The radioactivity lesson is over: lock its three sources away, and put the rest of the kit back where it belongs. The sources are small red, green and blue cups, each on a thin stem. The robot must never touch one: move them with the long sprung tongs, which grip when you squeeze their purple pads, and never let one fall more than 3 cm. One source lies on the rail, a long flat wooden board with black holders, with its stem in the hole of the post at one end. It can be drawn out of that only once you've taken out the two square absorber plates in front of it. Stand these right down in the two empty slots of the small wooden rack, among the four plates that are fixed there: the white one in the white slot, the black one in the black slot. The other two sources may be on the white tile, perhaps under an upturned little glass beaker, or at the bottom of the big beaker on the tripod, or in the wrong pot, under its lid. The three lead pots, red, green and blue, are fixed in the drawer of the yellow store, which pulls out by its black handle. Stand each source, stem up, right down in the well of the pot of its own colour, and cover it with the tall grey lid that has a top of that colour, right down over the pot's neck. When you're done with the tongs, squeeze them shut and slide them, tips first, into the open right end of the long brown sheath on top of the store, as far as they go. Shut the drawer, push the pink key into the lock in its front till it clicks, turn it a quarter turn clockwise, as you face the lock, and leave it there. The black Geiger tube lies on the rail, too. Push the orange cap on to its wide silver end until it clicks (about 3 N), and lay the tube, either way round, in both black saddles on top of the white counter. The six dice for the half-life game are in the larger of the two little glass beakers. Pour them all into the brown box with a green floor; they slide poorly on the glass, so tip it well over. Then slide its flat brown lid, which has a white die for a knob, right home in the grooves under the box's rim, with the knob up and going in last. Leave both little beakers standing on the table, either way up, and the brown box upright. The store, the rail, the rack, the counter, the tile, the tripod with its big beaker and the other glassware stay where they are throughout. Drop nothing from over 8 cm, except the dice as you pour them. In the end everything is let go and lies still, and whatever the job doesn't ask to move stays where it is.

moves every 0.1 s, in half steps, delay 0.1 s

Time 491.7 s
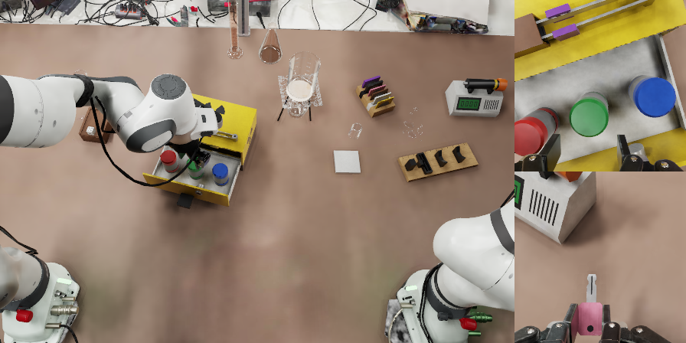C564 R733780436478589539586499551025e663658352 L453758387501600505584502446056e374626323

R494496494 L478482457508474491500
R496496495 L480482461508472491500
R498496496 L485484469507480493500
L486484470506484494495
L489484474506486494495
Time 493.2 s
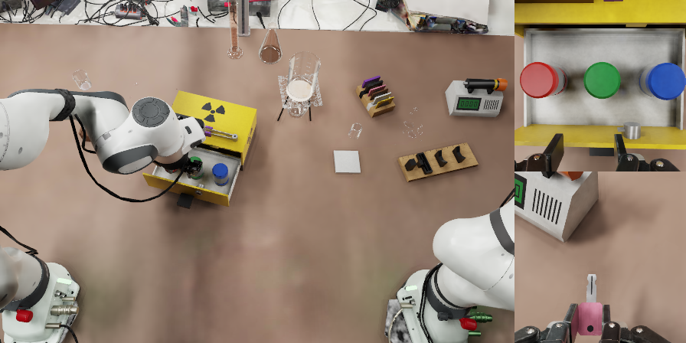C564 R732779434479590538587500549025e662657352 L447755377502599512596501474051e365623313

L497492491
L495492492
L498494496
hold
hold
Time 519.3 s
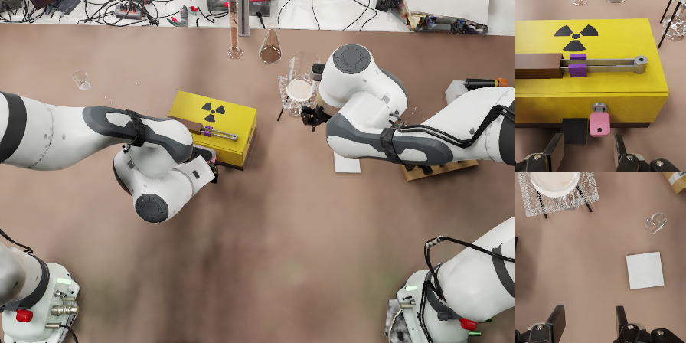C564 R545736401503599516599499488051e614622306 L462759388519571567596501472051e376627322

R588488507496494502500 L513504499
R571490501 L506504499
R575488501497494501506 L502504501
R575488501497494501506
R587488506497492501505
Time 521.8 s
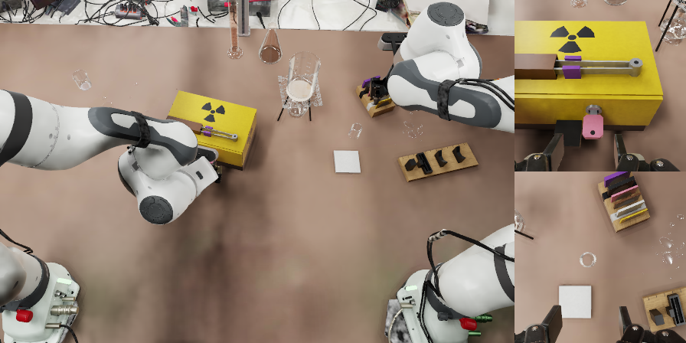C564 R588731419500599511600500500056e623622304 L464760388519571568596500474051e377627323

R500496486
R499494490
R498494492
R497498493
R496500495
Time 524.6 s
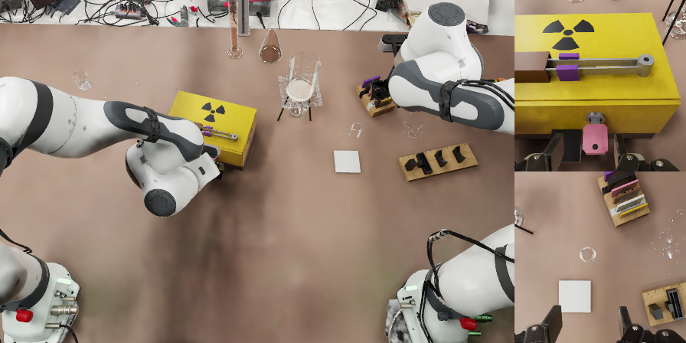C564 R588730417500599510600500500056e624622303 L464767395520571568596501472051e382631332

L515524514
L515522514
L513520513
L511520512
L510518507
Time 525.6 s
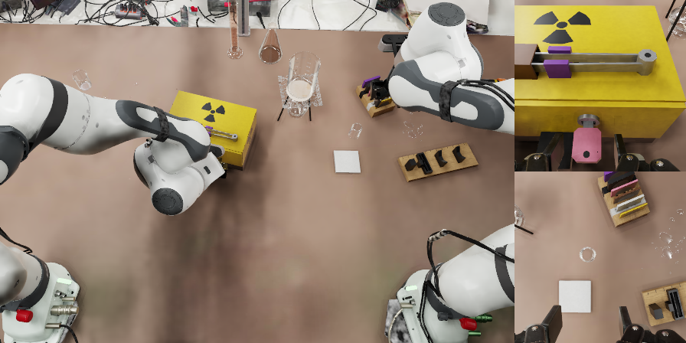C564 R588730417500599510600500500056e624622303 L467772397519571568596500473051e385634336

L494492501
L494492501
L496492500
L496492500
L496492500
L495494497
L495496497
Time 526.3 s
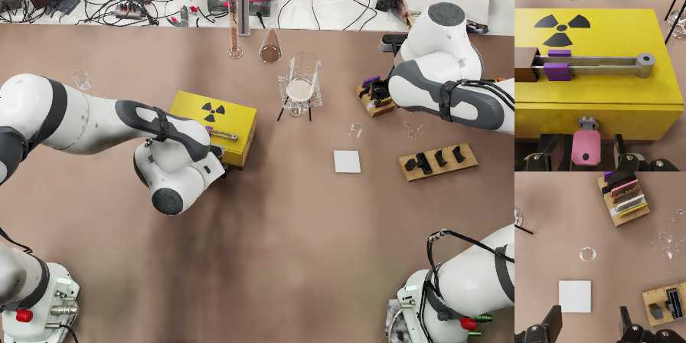C564 R588730417500599510600500500056e624622303 L467771397519571568596499473051e385634336

L493500496
L493502496
L495502497
hold
hold
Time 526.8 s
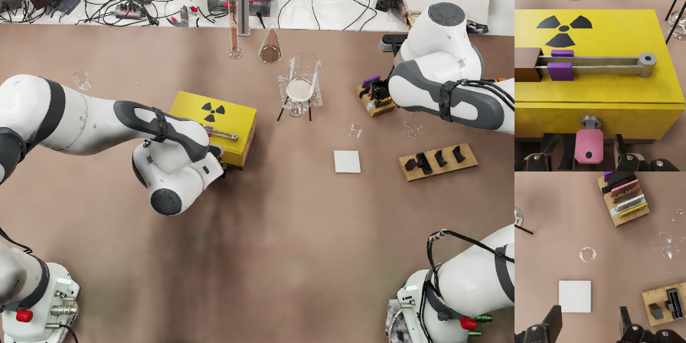C564 R588730417500599510600500500056e624622303 L466771397519571568596500473051e384634335

hold
hold
L500500500500500500460
L500500500500500500460
L500500500500500500460
L500500500500500500469
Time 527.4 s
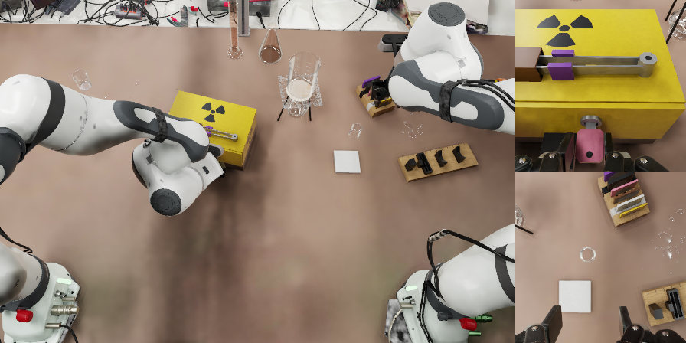C564 R588730417500599510600500500056e624622303 L466771397519571568596500473029e384634335

L500500500500500500475
L500500500500500500475
L500500500500500500475
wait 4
L503500507
L504500512
L505500518
L505500518
L505500518
L505500518
L505500518
L505500518
L505500518
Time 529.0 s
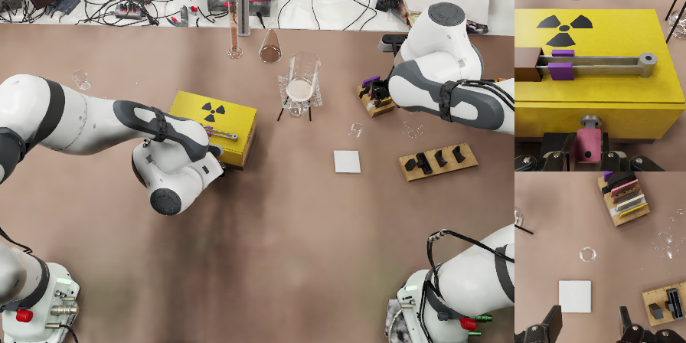C564 R588730417500599510600500500056e624622303 L466771397519571568596500473026e384634335

L505500518
L505500518
L505500518
L508500524
L509500530502500504490
L509500530
L509500530504500512490
L509500530507500522490
L509500530509500530490
L510500528512498534490
L510500528513496535490
L510500528513496535490
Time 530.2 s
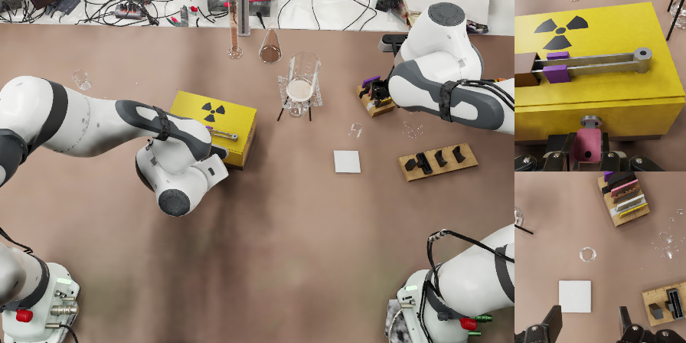C564 R588730417500599510600500500056e624622303 L466770397512571569595512471026e386634335

L510500528513496535490
L510500528512496536490
L510500528512494536490
L510500528512494536490
L510500528512494536490
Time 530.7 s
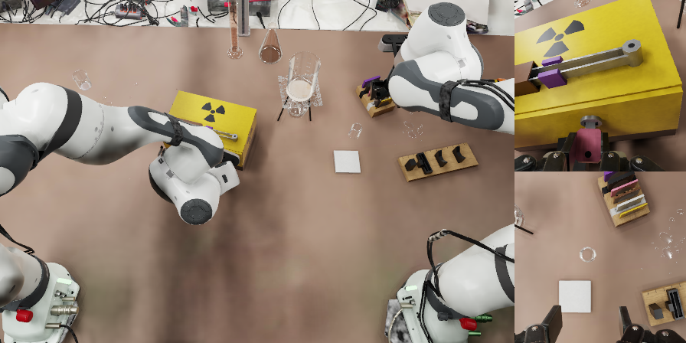C564 R588730417500599510600500500056e624622303 L466770397499567574591531472026e390636335

L510500528512496536490
L510500528511496538490
L510502528511496538490
L510502528511496538490
L509502530511494538490
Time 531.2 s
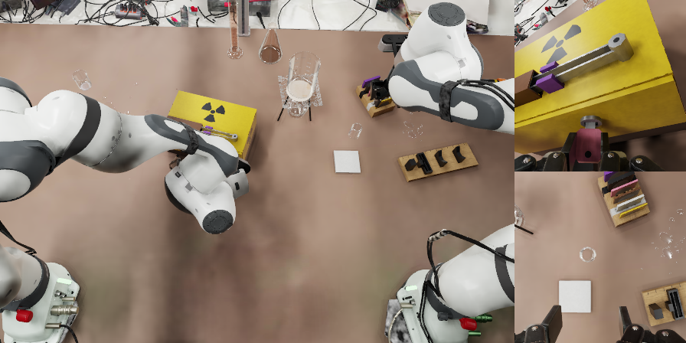C564 R588730417500599510600500500056e624622303 L466770397487561578583550475026e396640336

L509502530508494529490
L509502530506494520490
L509502530504496512490
L509502530502496508490
L509502530500496507490
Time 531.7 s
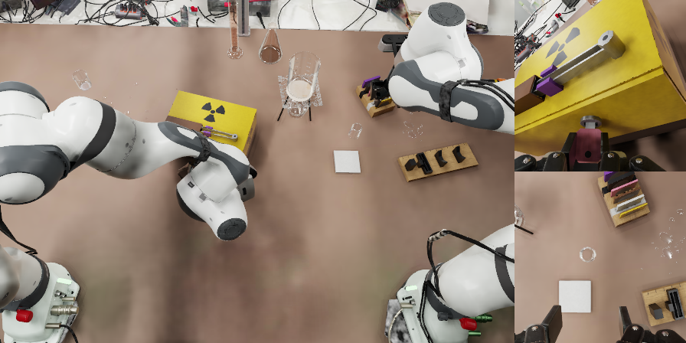C564 R588730417500599510600500500056e624622303 L466770397480556580577560478026e401644336

L509502530500496507490
L509502530500496507490
L509502530500496507490
L507502526505496522490
L507502522509496537490
L506502520513496549490
L507502519516494553490
L507502519516494556490
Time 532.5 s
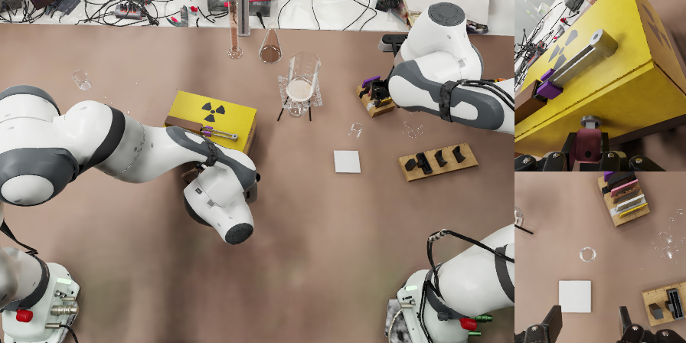C564 R588730417500599510600500500056e624622303 L466770397473550582568571479026e404647336

L507502519516494556490
L507502519516494556490
L507502519516494556490
L507502519516494556490
L506502520516494556490
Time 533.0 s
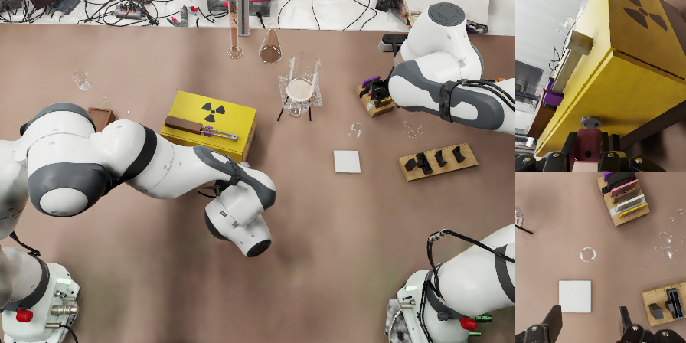C564 R588730417500599510600500500056e624622303 L466770397461531586543590487026e415658336

L506502520516494556490
L504502519516494556490
L504502519516494556490
L504502519519496555490
L504504519515496543490
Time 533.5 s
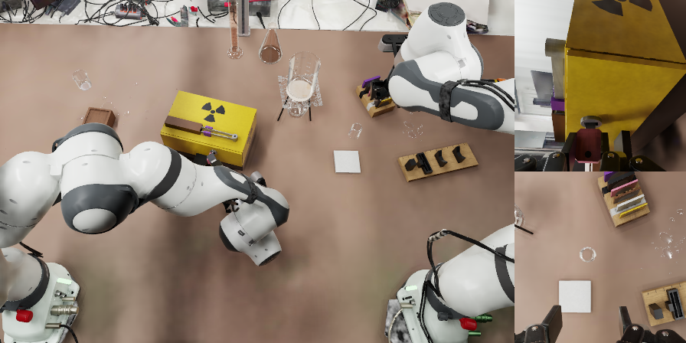C564 R588730417500599510600500500056e624622303 L466770397453511588514599495026e424669333

L504504519512498529490
L504502519508498517490
L504502519504498512490
L504502519502498511490
L504502519502498511490
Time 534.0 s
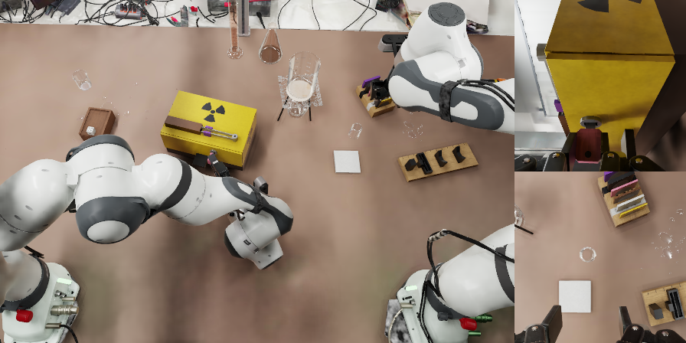C564 R588730417500599510600500500056e624622303 L466770397452502588503600499026e427676331

L504502519503498509490
L504502519503498509490
L504502519504498512490
L502502518505498515490
L504502517505498518490
L504502517507498522490
L502502516507500519490
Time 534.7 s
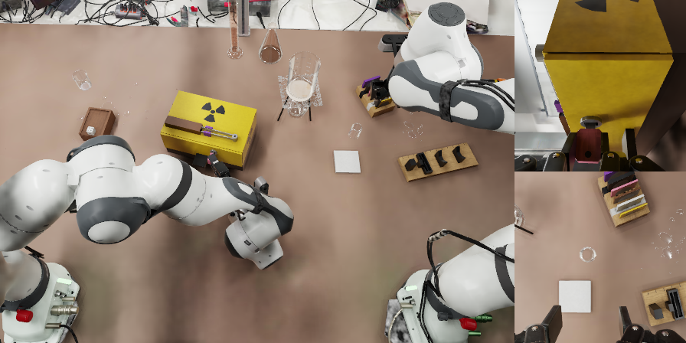C564 R588730417500599510600500500056e624622303 L466770397451501587500600499026e428676331

L502502516506500516490
L502502516506500513490
L502502516504500512490
L502502516505500510490
L502502516505500510490
L502502516505500510490
L502502516505500510490
L502502516505500510490
L502502516505500510490
L501502510503500507523
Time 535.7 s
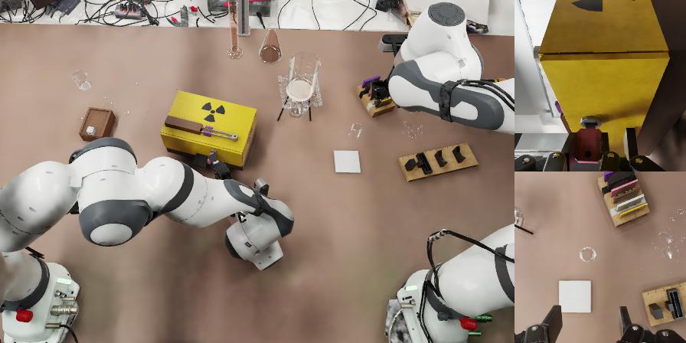C564 R588730417500599510600500500056e624622303 L466770397451499587498600500026e428677330

L499502502502500501523
L498502503502500501523
L499504502502498501514
L499506497
L499508494
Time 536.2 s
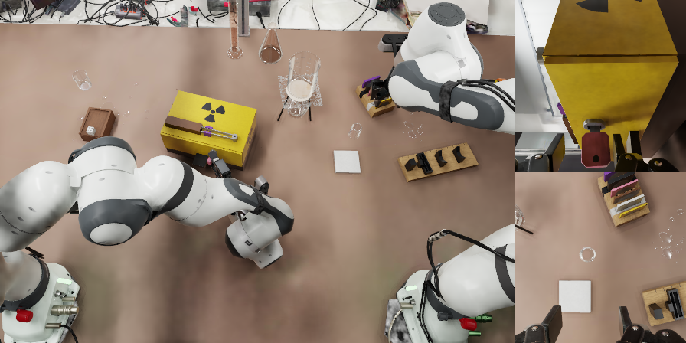C564 R588730417500599510600500500056e624622303 L466769398451499587498600501049e428677330

L501512469499500494500
L503512444494500487500
L505514422493500478500
L503512404490500475500
L499484402486498467500
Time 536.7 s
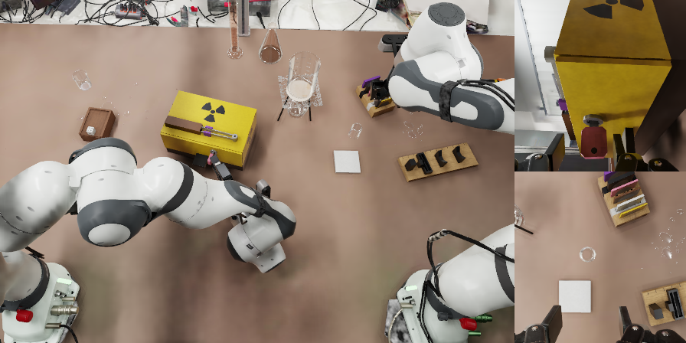C564 R588730417500599510600500500056e624622303 L468770393452502588506600501049e428675329

L495458404485498461500
L491430411481498456500
L487412418480498454500
L481404423479500451500
L477404425479500451500
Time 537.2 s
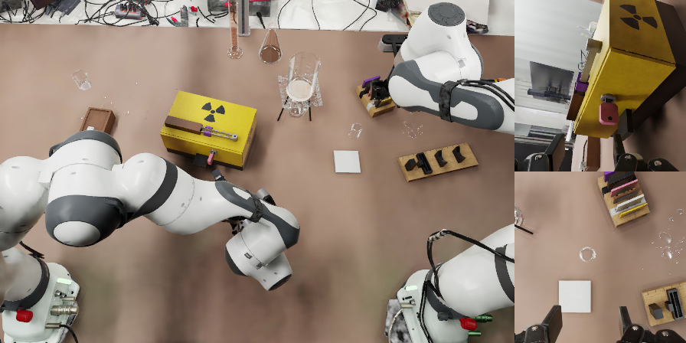C564 R588730417500599510600500500056e624622303 L473760378456521587532595494049e422662325

L474438445484498466500
L471470464489498481500
L472502477493498493500
L475524484493496500500
L479532481492496502500
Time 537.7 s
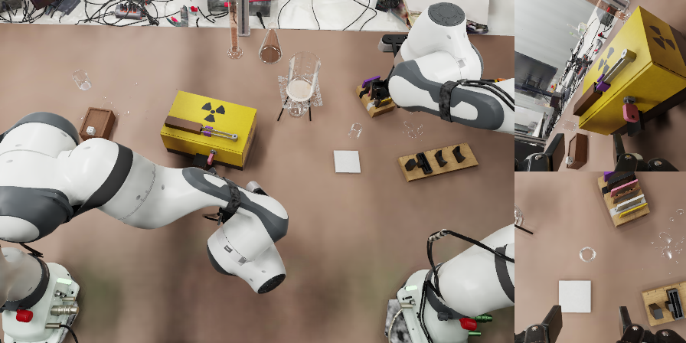C564 R588730417500599510600500500056e624622303 L472747372462533587549587489049e409645322

L485528483492496502500
L491520485494496501500
L495512490
L500506493
hold
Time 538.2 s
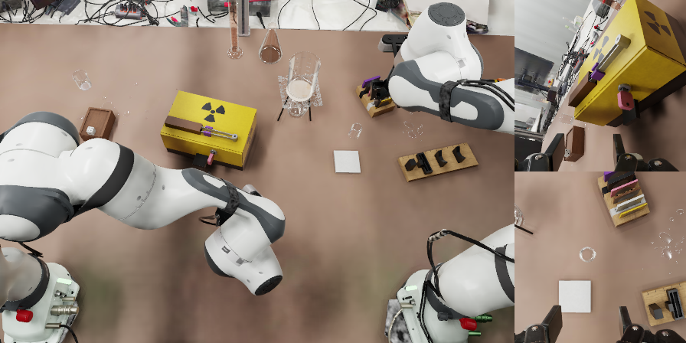C564 R588730417500599510600500500056e624622303 L469750370461535585548587487049e410646323

hold
hold
L503498502
L503498502
hold
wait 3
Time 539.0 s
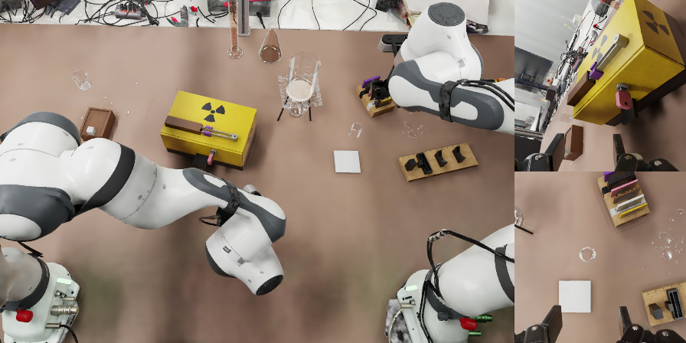C564 R588730417500599510600500500056e624622303 L470751370460535585549586487049e410646323

hold
hold
hold
hold
hold
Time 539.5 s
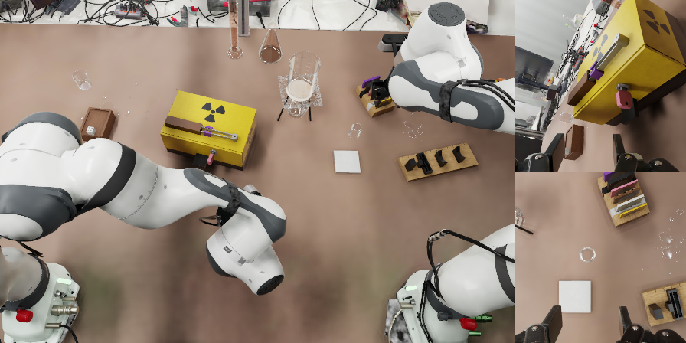C564 R588730417500599510600500500056e624622303 L470751370460535585548586487049e410646323

hold
hold
hold
hold
hold
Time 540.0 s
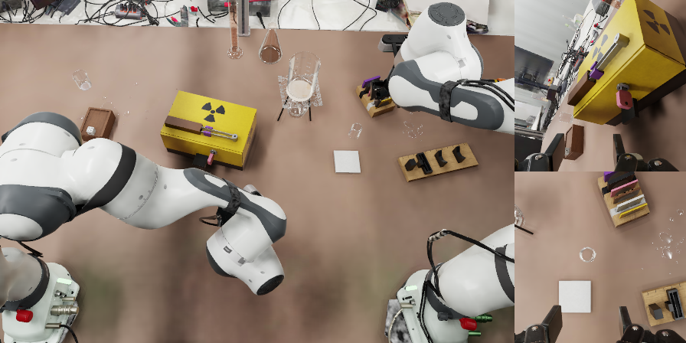C564 R588730417500599510600500500056e624622303 L470751370460535585548586487049e410646323

hold
hold
hold
hold
hold
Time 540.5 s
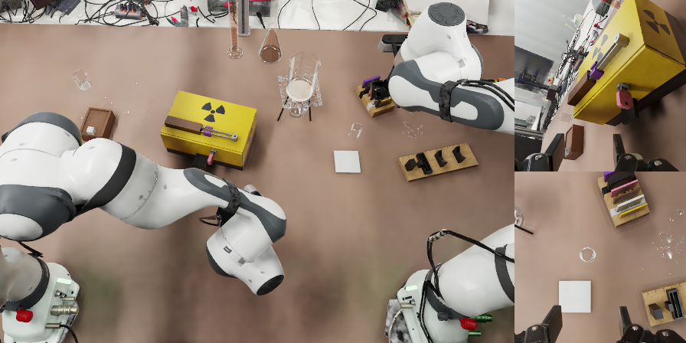C564 R588730417500599510600500500056e624622303 L470751370460535585548586487049e410646323

done
